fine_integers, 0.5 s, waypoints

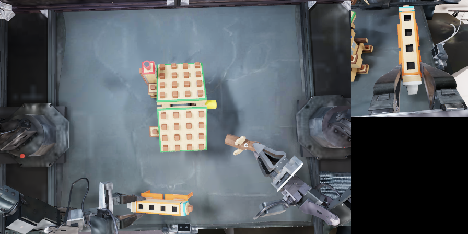R -52 -189 185, 65 66 -39, -44 -9 -89, 21. L -202 120 143, -1 -90 -45, -100 0 2, 31. Camera -8 15 856, 7 1 -100, -3 -100 -1
-5194,-18893,18495,-17264,9790,-3382,2054,-20159,12019,14329,15410,-15322,9372,3123

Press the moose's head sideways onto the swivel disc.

-19180,-13456,22325,-18716,2847,-3372,0,-20155,12026,14316,15415,-15321,9368,0
